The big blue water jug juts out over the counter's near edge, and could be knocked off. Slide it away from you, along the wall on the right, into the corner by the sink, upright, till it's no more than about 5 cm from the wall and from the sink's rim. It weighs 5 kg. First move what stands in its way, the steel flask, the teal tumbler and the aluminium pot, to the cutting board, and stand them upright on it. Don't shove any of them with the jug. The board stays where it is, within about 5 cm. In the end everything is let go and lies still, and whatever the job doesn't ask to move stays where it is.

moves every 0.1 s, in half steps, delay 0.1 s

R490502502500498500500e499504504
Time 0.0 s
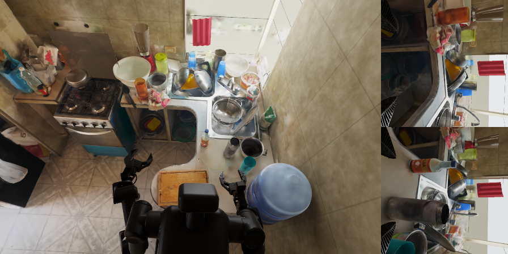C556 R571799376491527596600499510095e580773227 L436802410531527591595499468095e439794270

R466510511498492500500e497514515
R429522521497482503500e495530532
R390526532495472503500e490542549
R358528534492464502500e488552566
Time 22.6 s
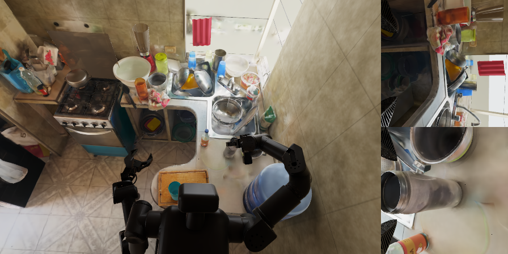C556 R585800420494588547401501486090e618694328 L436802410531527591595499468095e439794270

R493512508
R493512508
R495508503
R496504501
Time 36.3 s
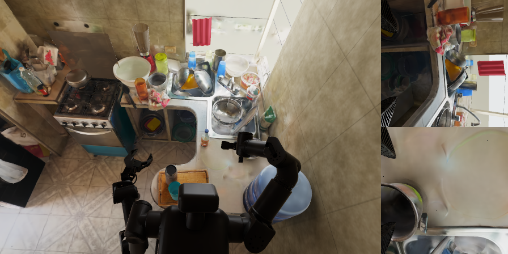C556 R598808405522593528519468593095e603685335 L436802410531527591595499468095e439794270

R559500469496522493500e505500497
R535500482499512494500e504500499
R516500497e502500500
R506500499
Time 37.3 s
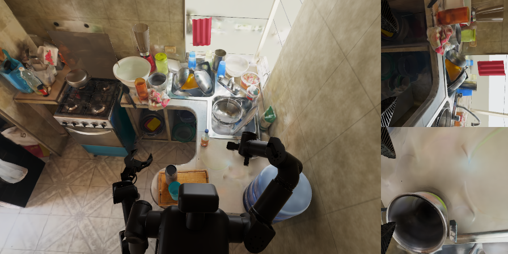C556 R608808399530593523529469590095e604685335 L436802410531527591595499468095e439794270

hold
R512516508500500500460
R522532516500500500460
R530552516498502500460
R530562516498502500475
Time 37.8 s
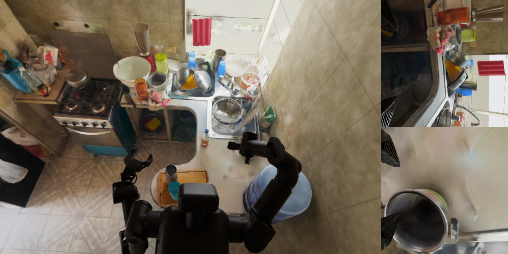C556 R612813402530592523529468590059e604689336 L436802410531527591595499468095e439794270

R525556511498502500491
R518550506
R512542508
R509536506
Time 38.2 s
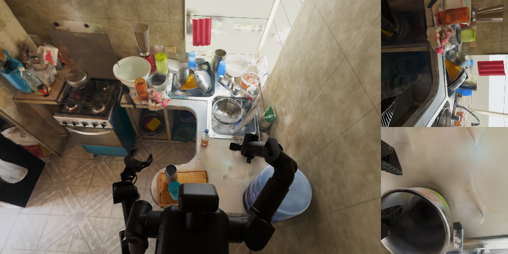C556 R616822404530593522530469590051e605695339 L436802410531527591595499468095e439794270

R508530509
R506524507
R503518505
R502514508
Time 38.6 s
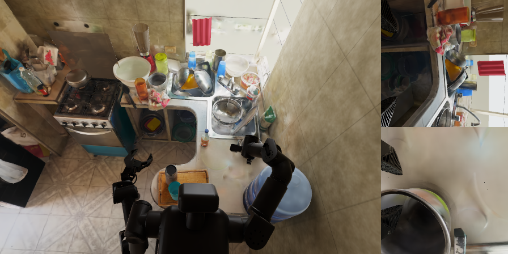C556 R618828405530593522530469590051e604700341 L436802410531527591595499468095e439794270

R502514508
R500514508e506518501
R500514508
R500512502
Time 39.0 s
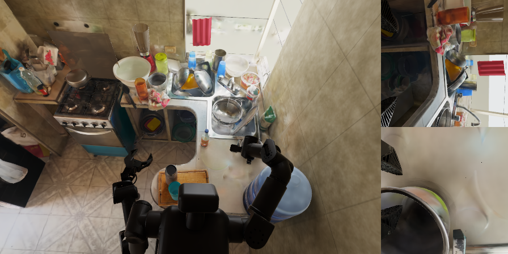C556 R618830406531592523529468590051e605703342 L436802410531527591595499468095e439794270

R500506498
hold
hold
hold
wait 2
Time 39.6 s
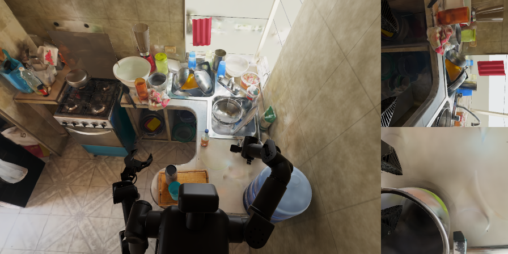C556 R619831406530593522530468590051e605704342 L436802410531527591595499468095e439794270

hold
hold
R500500500500500500460
R500500500500500500460
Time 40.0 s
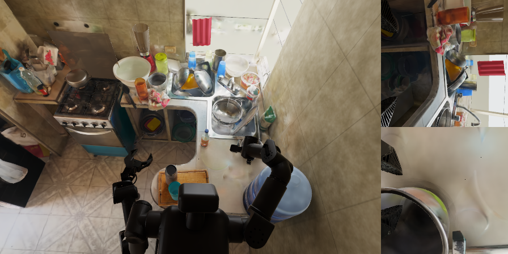C556 R618831406530593522530469590047e605704342 L436802410531527591595499468095e439794270

R500500500500500500460
R500500500500500500476
R500500500500500500489
R500502500500500500490
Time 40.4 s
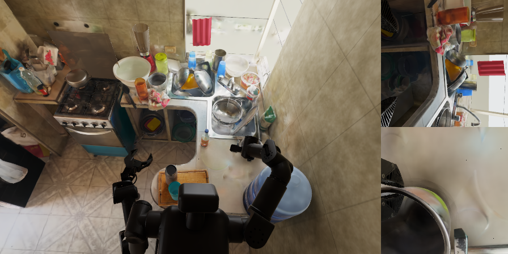C556 R618831406530593522530469590010e605704342 L436802410531527591595499468095e439794270

R500502500500500500490
R500502500500500500490
R500490498
R500478498
R500456502
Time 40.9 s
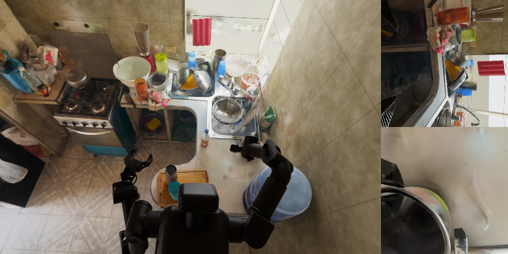C556 R618831406530593522530469590010e605703341 L436802410531527591595499468095e439794270

R504438507
R504436509
R506438509
R506462507
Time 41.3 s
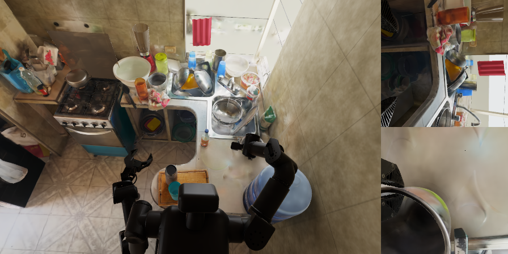C556 R618821405529593521530470591010e606697339 L436802410531527591595499468095e439794270

R506482507
R505494503
R505494503
R503494503
R503494503
R503496503
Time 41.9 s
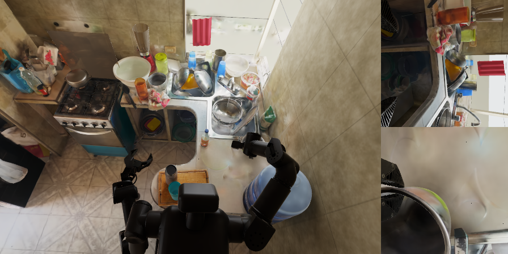C556 R618818406530593522530469590010e606694338 L436802410531527591595499468095e439794270

R503498503
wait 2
R477498489500490500490
R451498474500480500490
R433498465498476502490
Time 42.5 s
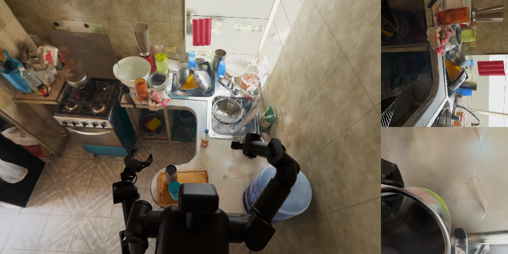C556 R615818404529593524525469592010e606693337 L436802410531527591595499468095e439794270

R433496465500476500490
R434496467502476500490
R431498466500476500490
R430496468500476502490
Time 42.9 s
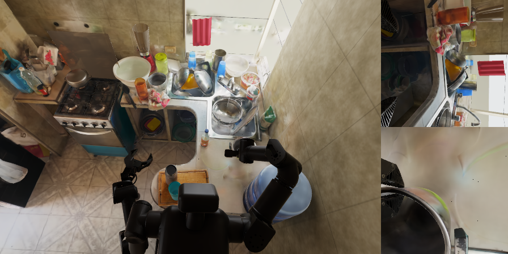C556 R601818396524593528508469595010e605689336 L436802410531527591595499468095e439794270

R430496468500474502490
R453498479500482500490
R452498477500482500490
R441496472500478500490
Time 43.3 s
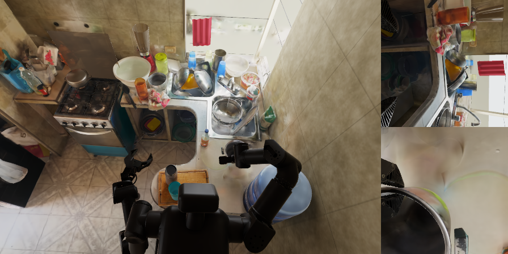C556 R592817391520593531496469595010e604686335 L436802410531527591595499468095e439794270

R427498464500474500490
R453498479502482500490
R454498477500480500490
R443498471500476500490
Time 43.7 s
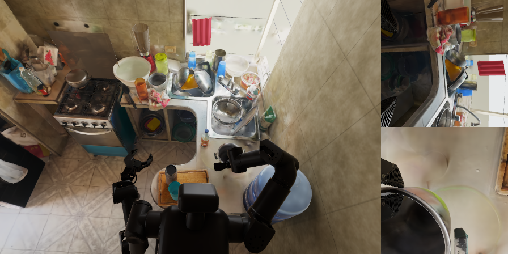C556 R581817386516593534482469593010e600684336 L436802410531527591595499468095e439794270

R436498467500474502490
R436498469500470502490
R433498465500468500490
R445498471498476500490
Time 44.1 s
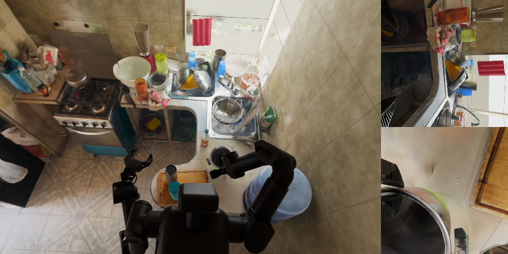C556 R569817380509593536465469588010e597682337 L436802410531527591595499468095e439794270

R445500471500472500490
R440498468500466500490
R455500473498476500490
R460500478498476500490e494500501
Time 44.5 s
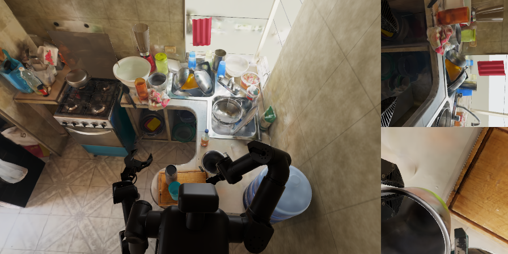C556 R559816374502593537448469580010e591681339 L436802410531527591595499468095e439794270

R451500472500466500490e492500502
R445502461498462500490
R449502462496462501490
R456502468498462500490
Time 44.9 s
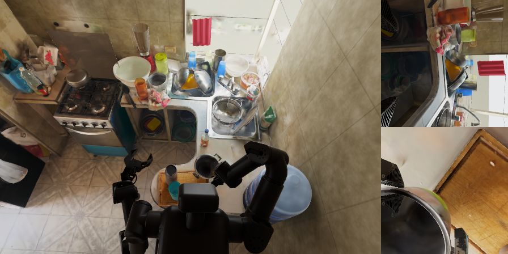C556 R548816370492593537431468565010e589680339 L436802410531527591595499468095e439794270

R463502471500462498490
R466502473500462498490e498496498
R468500474498462498490e507498496
R472502473496464499490
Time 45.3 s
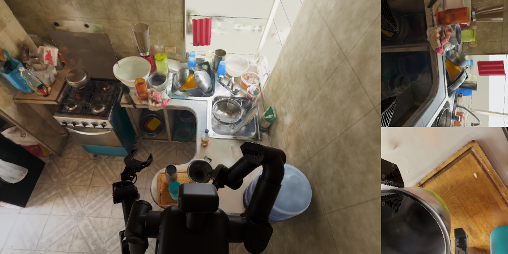C556 R540816365482592534415468542010e585677339 L436802410531527591595499468095e439794270

R473502479498464498490
R483516489502474498490e504516509
R492530493502486500490e519538521
R495536487496492501490
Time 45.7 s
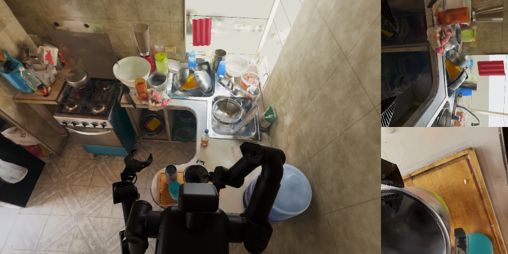C556 R535817362476592529407469522010e584678339 L436802410531527591595499468095e439794270

R496530489496492501490
R497516495e520526508
R497514495e530528506
R499514496
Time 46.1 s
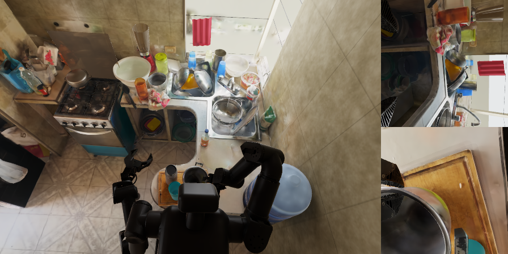C556 R534822361474593527407469518010e586683342 L436802410531527591595499468095e439794270

R497516497
R498516498
R497518497e518530508
R497514495e524528505
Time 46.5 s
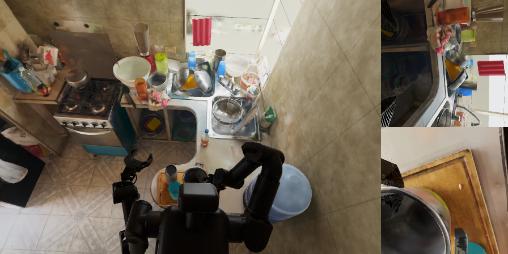C556 R534824361474593527407469518010e588687343 L436802410531527591595499468095e439794270

R499508494
R499504496
R500502498
hold
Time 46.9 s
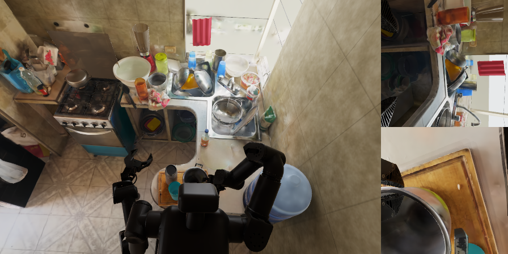C556 R534826361474593527407468518010e591689344 L436802410531527591595499468095e439794270

R500500498500500498540
R502500498500500498540
R505490493500500500540
R508478488498500500540e523486485
R513460485498500500540e533468471
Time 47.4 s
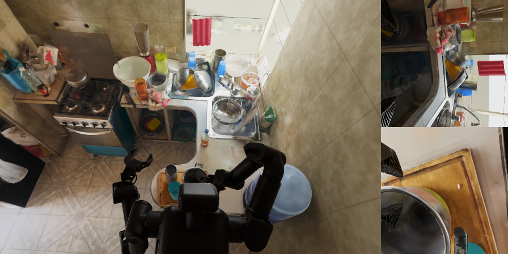C556 R534824360474593527407469518051e592688342 L436802410531527591595499468095e439794270

R517446484500502500538
R523428481502500500525
R524416479500500500513
R523422485
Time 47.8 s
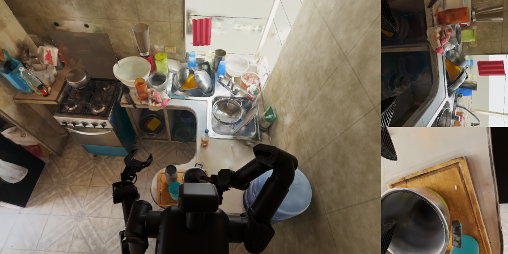C556 R537813356474593526407469518092e598679334 L436802410531527591595499468095e439794270

R519434492
R511464494
R504486499
R503500497
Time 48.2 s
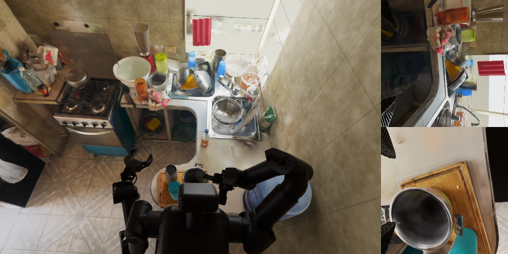C556 R540802355474593527407468518095e603670323 L436802410531527591595499468095e439794270

R503502495
R503502495
R501500496
hold
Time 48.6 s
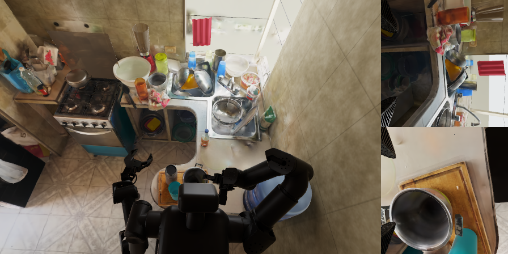C556 R540802354474593527407469519095e603670323 L436802410531527591595499468095e439794270

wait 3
R493500508502500502500e497502505
R472498533509498506500e490510519
R438494562518494517500e481522537
R400486589526490527500e474536553
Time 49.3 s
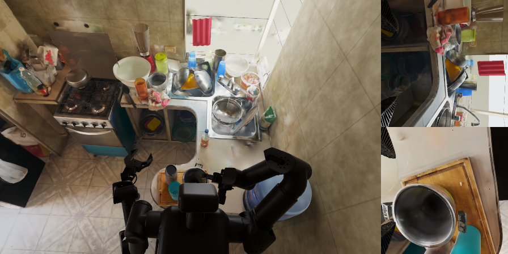C556 R536802358471591531408465516095e602672325 L436802410531527591595499468095e439794270

R368476600532486536500e467552566
R337460598536484543500e459568574
R312442589538484553500e453584577
R295416574540482563500e449600576
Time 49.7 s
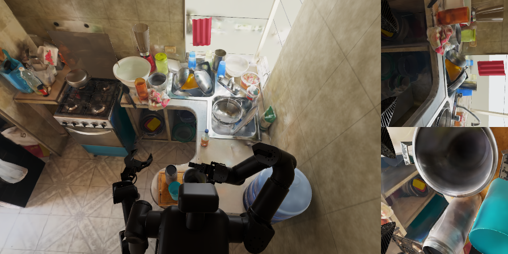C556 R503791383441563550424435492095e594685339 L436802410531527591595499468095e439794270

R301394555541484569500e447614569
R320370538540490573500e445622559
R351358522536494574500e444626545
R390350513534500574500e445626530
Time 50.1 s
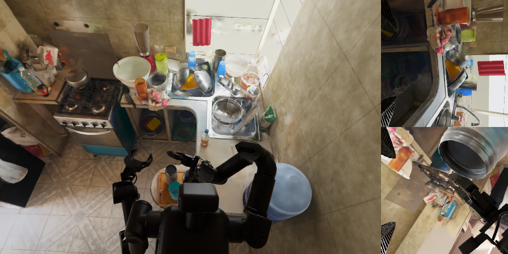C556 R471767393419515556460415466095e585704350 L436802410531527591595499468095e439794270

R435356512532508571500e448624517
R473374508528514566500e450616507
R502398508524516556500e456602497
R515426505517516543500e466582493
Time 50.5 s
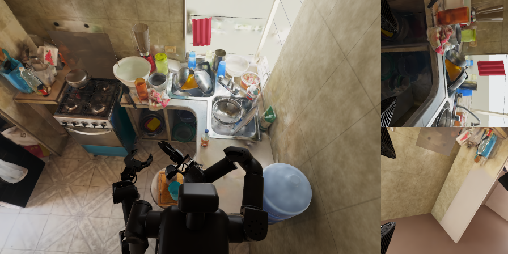C556 R460737395428463558499416445095e575726353 L436802410531527591595499468095e439794270

R522448506513516532500e474560491
R515472501508510519500e482538494
R506490499504504507500e493516497
R502496500
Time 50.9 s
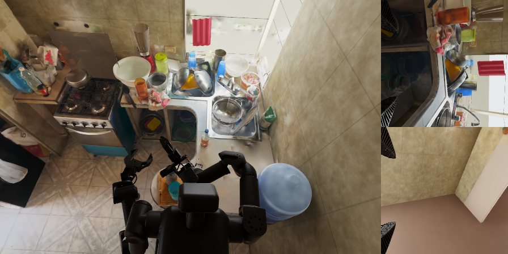C556 R463728396441446560509422438095e570736352 L436802410531527591595499468095e439794270

R500494500
R500496500
R502496500
R502496498
hold
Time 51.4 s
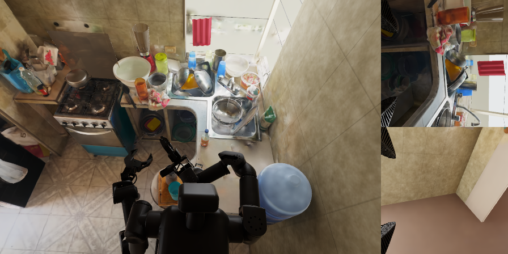C556 R463728396442445560510422438095e570737352 L436802410531527591595499468095e439794270

R498500498498498502500e502502500
R491504498493496506500e502512498
R485512495484492510500e501526494
R478520492476490513500e499540488
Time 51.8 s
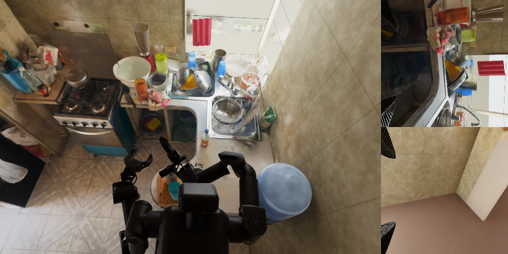C556 R462728396442445560513421440095e570739351 L436802410531527591595499468095e439794270

R474524491469488517500e498554482
R469524488462484522500e499566476
R470522486459482529500e497576468
R476518491456482534500e497584458
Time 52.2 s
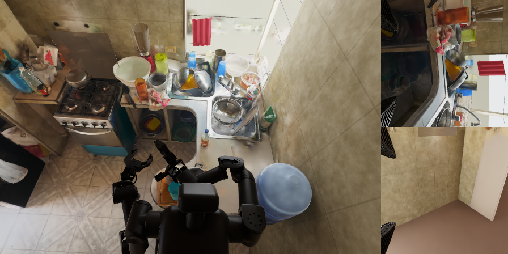C556 R456731394443451566530413461095e570750348 L436802410531527591595499468095e439794270

R481516496454482534500e497590449
R494508501455482538500e499592439
R508506510456484542500e499594427
R530506524456488544500e499592416
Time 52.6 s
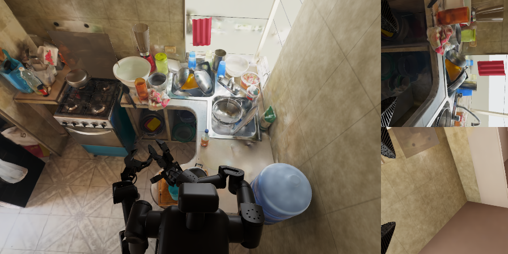C556 R453731393446457572559420497095e569769335 L436802410531527591595499468095e439794270

R548512535459492546500e500588404
R570518542463496545500e500582394
R592530548466500544500e502576383
R615544549472504541500e504566376
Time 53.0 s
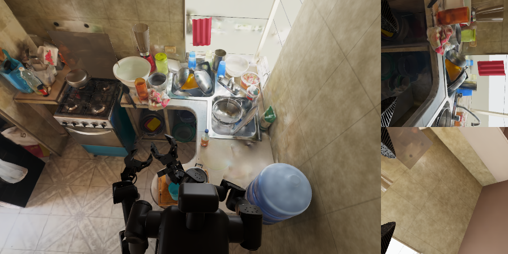C556 R463732399454459579579441516095e569783319 L436802410531527591595499468095e439794270

R632562545475508536500e505556370
R647580538478512529500e506544364
R657594526480516523500e505530362
R661604508483518518500e505518362
